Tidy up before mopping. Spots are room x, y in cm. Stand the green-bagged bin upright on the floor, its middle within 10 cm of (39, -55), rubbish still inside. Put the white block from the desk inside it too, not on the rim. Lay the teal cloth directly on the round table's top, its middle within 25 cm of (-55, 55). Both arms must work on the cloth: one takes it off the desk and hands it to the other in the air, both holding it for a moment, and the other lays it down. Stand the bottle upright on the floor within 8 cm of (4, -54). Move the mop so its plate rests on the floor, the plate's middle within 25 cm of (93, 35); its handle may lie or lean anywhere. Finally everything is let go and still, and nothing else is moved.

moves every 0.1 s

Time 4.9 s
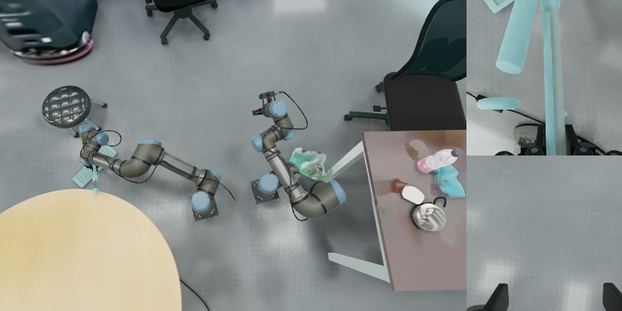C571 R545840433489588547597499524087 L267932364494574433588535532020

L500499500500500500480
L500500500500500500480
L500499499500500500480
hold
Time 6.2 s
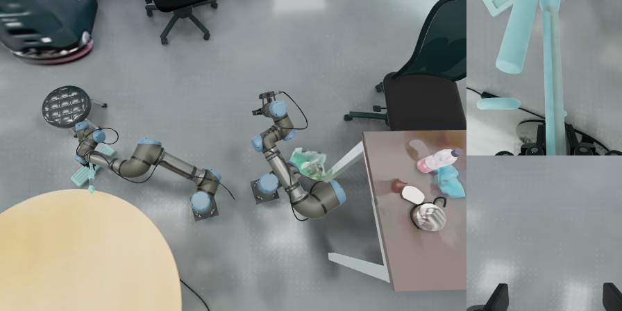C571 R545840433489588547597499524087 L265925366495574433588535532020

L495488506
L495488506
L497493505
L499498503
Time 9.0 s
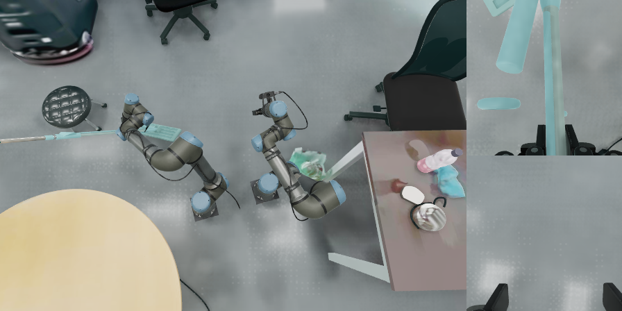C571 R545840433489588547597499524087 L329895420463589472561500420020

L509496502500504500490
L502497500
L501498500
L500498500
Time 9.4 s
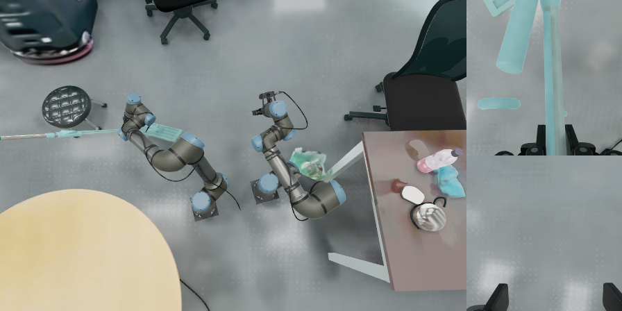C571 R545840433489588547597499524087 L331894421463589473559500419020

L500498500
L500498500
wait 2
L499501503501500500490
L498508510503499501490
L497519522507498502490
L497533533510496503490
L498543543513495504490
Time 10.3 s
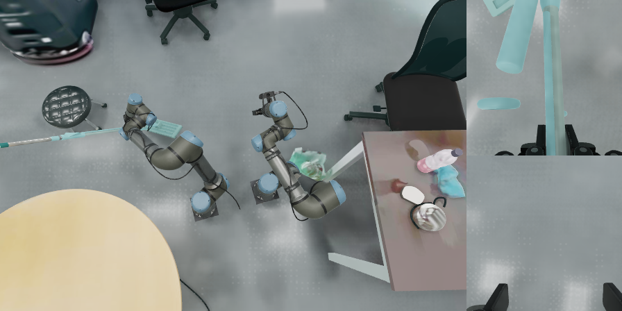C571 R545840433489588547597499524087 L329900429460589480561510422020

L500551550515494504490
L503557556517494504490
L506562560519493503490
L511566563521493503490
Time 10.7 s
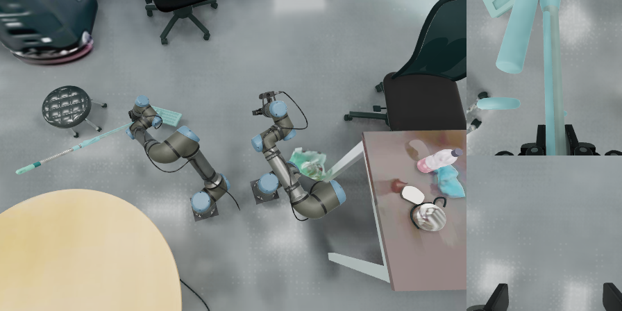C571 R545840433489588547597499524087 L329920450455589496566530432020

L515568562522493502490
L521568560523493501490
L526568556523493499490
L531565552523494498490
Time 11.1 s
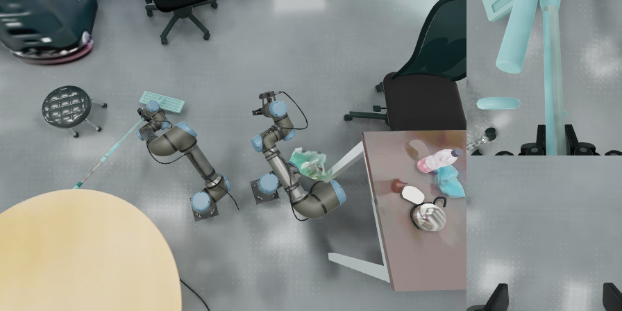C571 R545840433489588547597499524087 L336943472453586518571550450020

L533561546522495498490
L535558540521496497490
L536553533519496496490
L536546526517497496490
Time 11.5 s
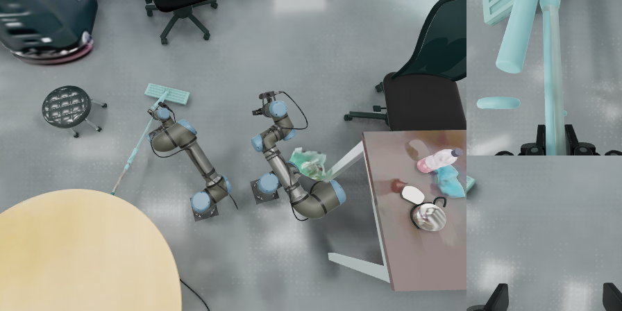C571 R545840433489588547597499524087 L346960486453580536574558466020

L533539520515498496490
L528532515512499497490
L522525510509499497490
L515517505505499498490
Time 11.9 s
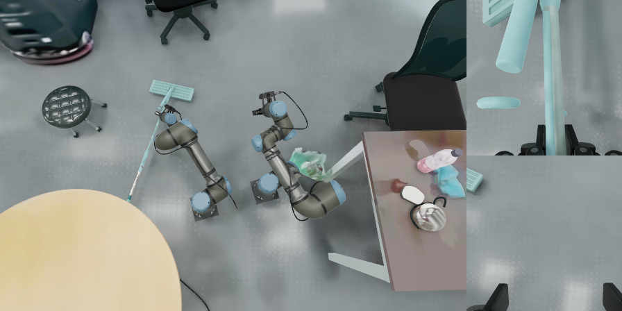C571 R545840433489588547597499524087 L357971493455575549577561479020

L507509501
L503505499
L501504499
L501504499
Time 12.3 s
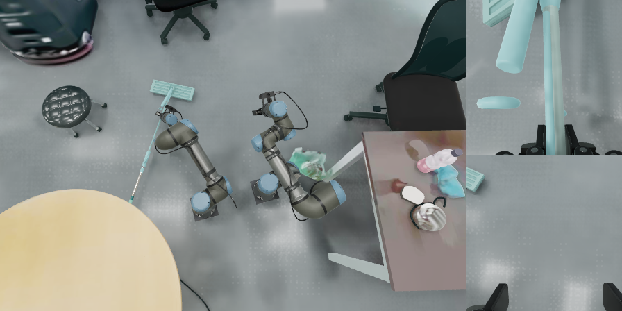C571 R545840433489588547597499524087 L358973493455574549577560480020

L501503499
hold
hold
L500506500
L500512500501501500490
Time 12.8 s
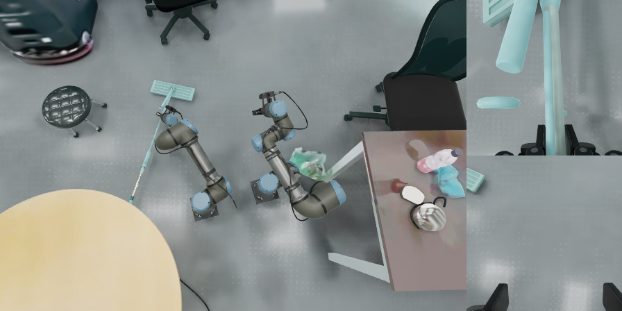C571 R545840433489588547597499524087 L358974493455574550577560480020

L500517500502502499490
L499516500503502499490
L499515500502502499490
L499514501
